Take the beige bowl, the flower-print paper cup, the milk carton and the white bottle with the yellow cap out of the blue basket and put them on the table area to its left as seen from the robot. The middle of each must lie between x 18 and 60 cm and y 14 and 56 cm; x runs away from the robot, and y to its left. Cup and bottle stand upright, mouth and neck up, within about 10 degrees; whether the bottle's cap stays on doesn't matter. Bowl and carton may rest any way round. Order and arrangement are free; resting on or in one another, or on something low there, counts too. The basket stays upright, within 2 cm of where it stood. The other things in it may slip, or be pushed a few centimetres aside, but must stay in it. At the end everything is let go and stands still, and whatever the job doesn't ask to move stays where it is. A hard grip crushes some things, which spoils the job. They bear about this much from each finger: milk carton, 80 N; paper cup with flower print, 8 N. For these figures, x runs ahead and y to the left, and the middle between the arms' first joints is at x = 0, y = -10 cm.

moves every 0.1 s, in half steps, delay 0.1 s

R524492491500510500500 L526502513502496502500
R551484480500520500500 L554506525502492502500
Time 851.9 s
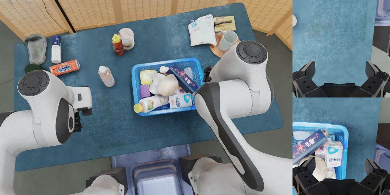C575 R559683307500600500516500401085e579598190 L437684285499600496517496402085e456597172

R569478473500526500500 L575508533503488505500
R587472462500530498500 L594512541501486504500
R594470458500532498500 L599516546502486502500
R591474455501532496500 L595516546500486502500
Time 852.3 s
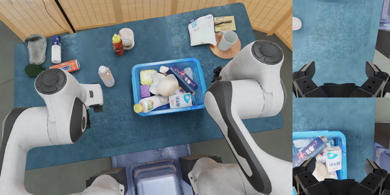C575 R567680305498600500505500400085e578599186 L445684289496600499521500402085e457596173

R589476453500534498500 L594518548500484500500
R587480452499534496500 L596518550500484500500
R585484454498532498500 L592518549500484500500
R585484454498532498500 L596518548500484500500
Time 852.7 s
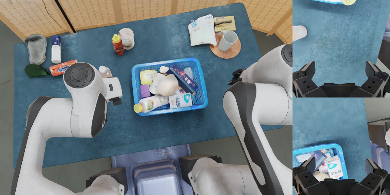C575 R579675300498600501489500401085e575603180 L458686295493600501527503404085e457594178

R587482454498534498500 L598518548500484500500
R582480455498532498500 L597516546500484500500
R584476456498534498500 L599516546500484500500
R584474456496534497500 L601518547500482500500
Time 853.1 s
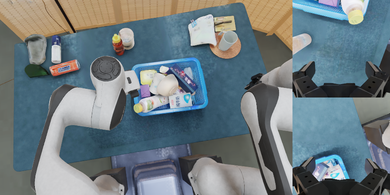C575 R591673296498600501474501403085e571606177 L470687301490599502533505406085e459592185

R582474457496532497500 L595518546500484500500
R584474456496532497500 L597518546500484500500
R586472456496534497500 L594518550500484502500
R582474457496532497500 L588518548499484504500
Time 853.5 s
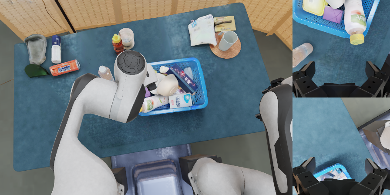C575 R603669291499600501459501409085e567607176 L484688306490599503540507409085e460591194

R558482467496524497500 L585518552499486506500
R533490476496514499500 L585518554501486506500
R513496484496508499500 L581518553501486506500
R507500487494504499500 L583518555501484506500
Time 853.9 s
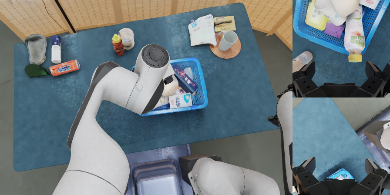C575 R611666288499600502450501413085e565607176 L497690312488599504546509412085e461590204

R506500489494504499500 L585520556501484506500
R506500489496504497500 L581518553501484506500
R506500489496504497500 L583518551498484508500
R506500489496504497500 L582518549498486508500
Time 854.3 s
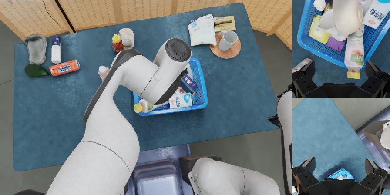C575 R611666288499600502450501414085e565607176 L509691318485599506552513415085e461591216

R506500489 L580516547499486506500
R506500489 L562516535497490505500
R504500489 L553516531497490505500
R504500493 L545512527499490506500
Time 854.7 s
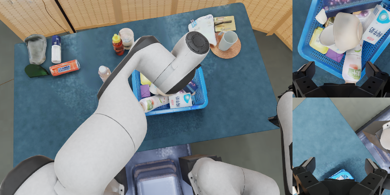C575 R612666287500600501449501414085e565607176 L521693324483598505556514419085e462593229

R501500494 L542510525501492506500
R501498496 L538508522501492506500
R501498496 L531508518499494506500
R501498496 L525508515499494506500
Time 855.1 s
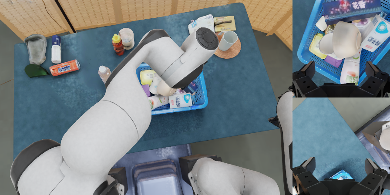C575 R612667287500600500448500414085e565607176 L525693326482598505559515420085e462596235

R501498496 L521510516499494506500
R501498496 L521510516501494506500
L522510515501494506500
L520510512501496504500
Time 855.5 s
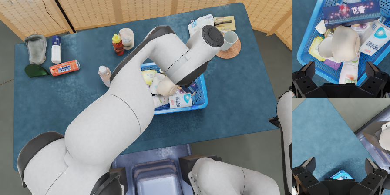C575 R612666286500600500448500414085e565607176 L529693328482598504560515421085e463597239

L512508511501496504500
L506508509501496504500
L500506508501496506500
L501506506501498506500
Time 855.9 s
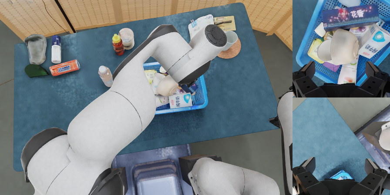C575 R612666286500600500448500415085e565607176 L531693329482598505561515422085e464598241

L501506506499498506500
L501508506
L501508506
L501508506
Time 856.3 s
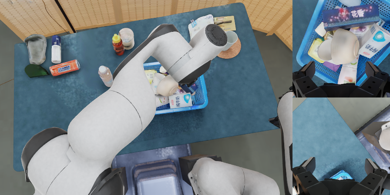C575 R612666286500600500448500415085e565607176 L530693329481598504561515422085e464598241

L501508506
L501508506
L501508504
L503506505
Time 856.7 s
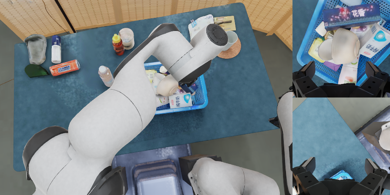C575 R612666286500600500448500414085e564607176 L530694329480598504561515422085e464599242

L502504502
hold
L498498502
L496498501
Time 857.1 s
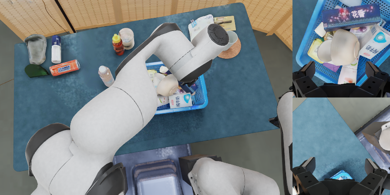C575 R612666286500600500448500414085e564607176 L531695329480598503561515422085e464599243

L496498501
L496498501
L496498499
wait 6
L497528495
L494556491
L496560491
L495576493
L495576495
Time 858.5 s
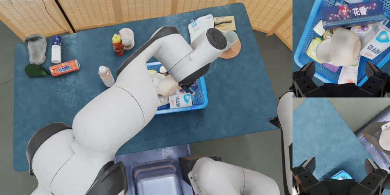C575 R612666286500600500448500414085e564607176 L530700328478597503561517422085e465600244

L494574499
L496554499
L498546500
L498538500
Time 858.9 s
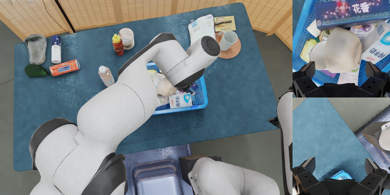C575 R612666286500600500448500414085e564607176 L528709328478597503561516422085e465601247

L498534502
L498534500
L498532500
L500530500
